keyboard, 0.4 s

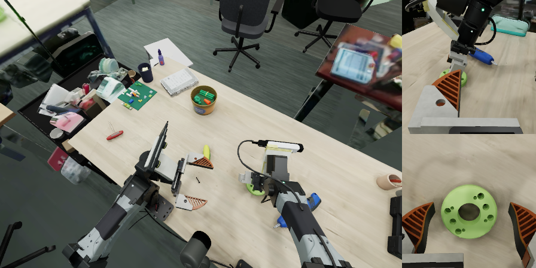R 240 762 211, 5 93 37, 99 0 -13, 108. L 15 633 165, 98 5 -21, -20 -3 -98, 108. Camera 807, 0 87 49, 100 0 0

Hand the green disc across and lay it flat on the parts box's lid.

R> d1 f8
